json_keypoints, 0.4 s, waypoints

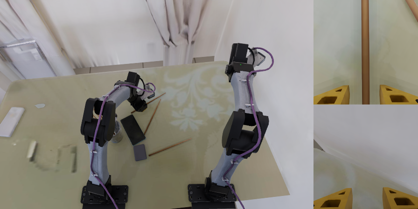R 473 -418 227, 44 -64 -62, -82 -57 1, 24. L 438 81 13, 18 -27 -94, -83 -56 1, 24. Camera -93 -16 915, 51 2 -86, -1 -100 -2
{"right": {"points": [419.9, -340.9, 301.5, 490.9, -405.7, 226.4, 454.8, -430.7, 226.7]}, "left": {"points": [416.5, 113.9, 126.3, 419.7, 68.5, 13.1, 456.4, 93.4, 12.9]}}

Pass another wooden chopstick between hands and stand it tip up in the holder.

{"right": {"points": [419.9, -340.9, 301.4, 491.1, -405.5, 226.4, 454.5, -430.8, 226.6]}, "left": {"points": [415.0, 114.2, 124.4, 427.0, 75.6, 11.0, 443.6, 86.8, 10.7]}}
